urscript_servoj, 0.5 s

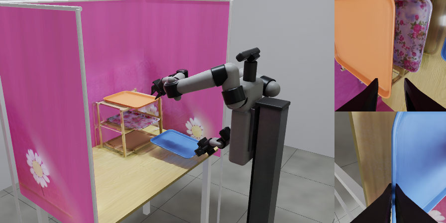R joints -8 40 -85 -123 -45 79 1, 327 -40 67, 72 2 -70, 70 1 72, 4. L joints -67 19 -63 -101 -17 72 -48, 617 -4 365, 64 1 -77, -77 -6 -64, 33. Torso joints 680. Base. Camera -613 1459 965, 58 -74 -34, -79 -61 0
servoj([-0.1323, 0.6984, -1.4868, -2.1501, -0.7924, 1.3826, 0.0221]) # right
rq_move(244) # right
servoj([-1.1759, 0.3341, -1.0963, -1.7552, -0.3035, 1.2524, -0.8319]) # left
rq_move(163) # left
set_torso([0.680])
set_base([0.000, 0.000, 0.0000])

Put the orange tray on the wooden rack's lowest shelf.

rq_move(255) # right
servoj([-1.2084, 0.3058, -1.1136, -1.7109, -0.3111, 1.2256, -0.8617]) # left
rq_move(159) # left
set_base([0.000, 0.000, 0.0002])
